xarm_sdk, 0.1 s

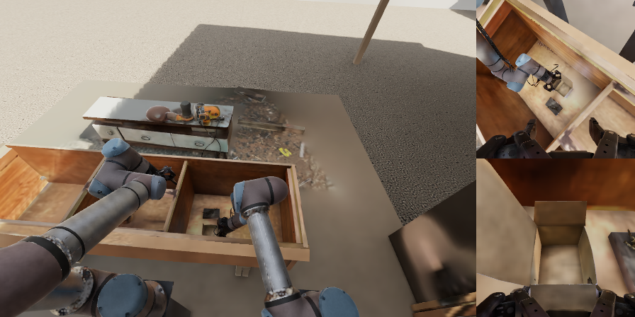R 425 115 26, -3 56 -83, 100 4 -1, 77. L 409 310 542, 10 -35 -93, -65 69 -33, 78. Camera -75 -1 1329, 66 1 -75, 5 -100 3
right.set_servo_cartesian([424.9, 114.8, 25.6, -179.3, -34.3, 91.8])
right.set_gripper_position(749)
left.set_servo_cartesian([409.2, 309.9, 542.4, -160.7, -9.1, -140.0])
left.set_gripper_position(754)

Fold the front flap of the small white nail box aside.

right.set_servo_cartesian([424.7, 114.7, 25.2, -179.3, -34.3, 91.9])
right.set_gripper_position(850)
left.set_gripper_position(749)
